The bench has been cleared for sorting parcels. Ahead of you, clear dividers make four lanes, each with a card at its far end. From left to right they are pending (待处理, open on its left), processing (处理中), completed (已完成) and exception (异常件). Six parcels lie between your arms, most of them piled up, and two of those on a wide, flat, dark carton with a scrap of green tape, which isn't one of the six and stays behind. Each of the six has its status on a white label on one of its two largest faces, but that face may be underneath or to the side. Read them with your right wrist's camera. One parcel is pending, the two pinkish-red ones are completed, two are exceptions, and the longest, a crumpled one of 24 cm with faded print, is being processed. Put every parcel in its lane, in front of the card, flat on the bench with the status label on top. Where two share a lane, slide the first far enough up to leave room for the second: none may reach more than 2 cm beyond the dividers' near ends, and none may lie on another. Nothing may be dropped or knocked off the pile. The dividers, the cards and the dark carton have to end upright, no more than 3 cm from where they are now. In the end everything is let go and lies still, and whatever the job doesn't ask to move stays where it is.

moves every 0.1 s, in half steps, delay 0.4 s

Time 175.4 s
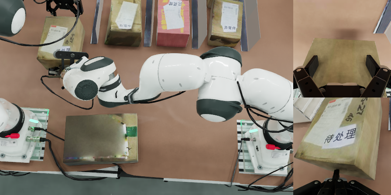C571 R411760373450569553586548518000e553679322 L412762428490586450599508493090e399640361

R499524592512508506500 L506554424474502497500
R501516588512508506500 L508546418474504497500
R500510584512508506500 L508542420474504497500
R500510582510508506500 L510542424476504497500
R500510578510508506500 L508542426476504499500
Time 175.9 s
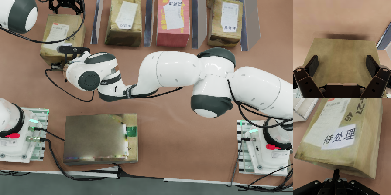C571 R409769380449569551585549518000e553689326 L411771435490586450599508494090e402648367

R500510576510508506500 L508542430478502499500
R500510574510508506500 L508540432478502499500
R500508572510508506500 L508538434478502497500
R502508568508508506500 L508538436480502497500
R504514566508508504500 L508538436480502497500
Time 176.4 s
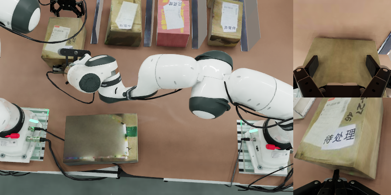C571 R409774380449570551585549518000e552694327 L411775434489586450599508493090e403650369

R504518564508508504500 L508542438480502497500
R506518564508508504500 L508542438480502497500
R506518564506508504500 L508542438480502499500
R508516564506508504500 L508540438480502499500
R508516564506508502500 L508540438480502499500
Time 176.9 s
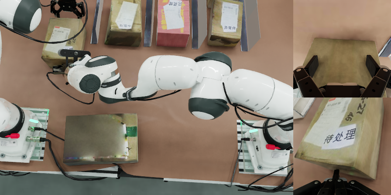C571 R408774380449569551585549518000e552696327 L411776434490586450599508493090e403650369

R508516564506508502500 L508540438480502499500
R508516564506508502500 L508540438480502499500
R508516564506508502500 L508540438480502499500
R510516564506508502500 L508540438480502499500
R510514564506508502500 L508540438480502499500
R510514564506508502500 L508540438480502499500
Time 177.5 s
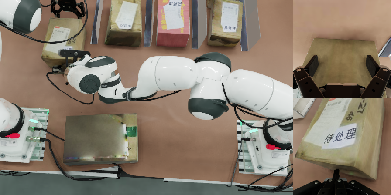C571 R408775380449569551585550518000e552696327 L411776434490586450599508493090e403650369

R510514564506508502500 L508540438480502499500
R507512548506506502500 L507530452486502498500
R505508532504504500500 L503520468490500498500
R502504516502502500500 L502510484496500500500
R500502500500500500500 L500500500500500500500
R500496492 L500478506
R502492484 L500458514
R505484468 L498432510502500502500
R513478454 L496416504502500506500
R517478448 L494416496502502508500
R532462431 L493414460508504514482
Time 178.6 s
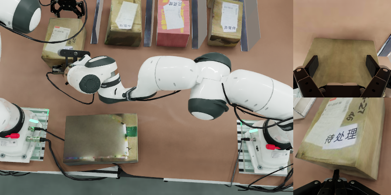C571 R408773380448568551585550518000e552694326 L412772437491587451600507494090e402648368

R548448417 L494414428515504518482
R556446418 L499436398517504518483
R562450426 L507458382518504515500
R564456436 L506478376516506512500
R553474456 L497494400512506510500
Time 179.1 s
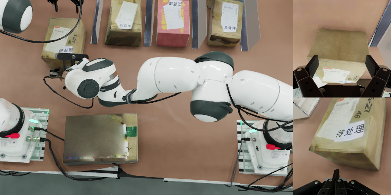C571 R408767371448568551584550519000e552685322 L413757437490589456600509497072e398641361

R549482461 L497502406510506508500
R543484463 L499508410510506508500
R541480459 L505508406512506508500
R533484465 L504508422510508508500
R531482465 L508508420512508506500
